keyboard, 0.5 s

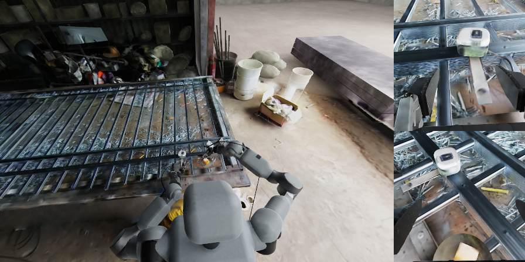R 1 968 730, -70 60 38, 48 0 88, 100. L -171 1022 659, -3 42 91, 100 -1 4, 63. Camera 1153, -2 71 70, 100 3 0

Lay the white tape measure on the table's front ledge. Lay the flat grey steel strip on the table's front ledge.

R> a61 f19 w13 k3 q9 l7 x11 L> d10 f14 w3 k1 q1 x8
